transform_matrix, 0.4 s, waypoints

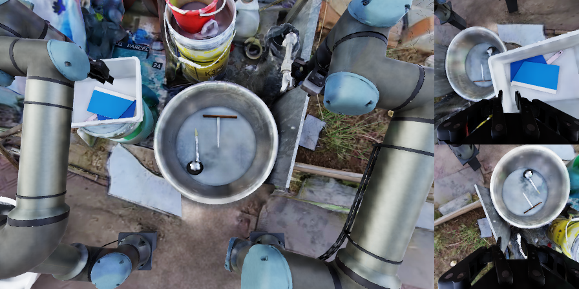R 600 -340 641, 7 -5 -100, 57 82 0, 46. L 664 311 572, -4 -26 -96, 13 95 -27, 30. Camera 314 -74 1202, 19 0 -98, 0 -100 0
right matrix: -0.820 0.569 0.069 0.600 0.566 0.823 -0.051 -0.340 -0.086 -0.003 -0.996 0.641; gripper: 0.046
left matrix: -0.990 0.134 -0.037 0.664 0.139 0.955 -0.264 0.311 0.000 -0.267 -0.964 0.572; gripper: 0.030

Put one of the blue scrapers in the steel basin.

right matrix: -0.820 0.569 0.069 0.600 0.566 0.822 -0.052 -0.340 -0.086 -0.004 -0.996 0.641; gripper: 0.045
left matrix: -0.987 0.153 -0.053 0.693 0.162 0.929 -0.332 0.417 -0.002 -0.336 -0.942 0.550; gripper: 0.031
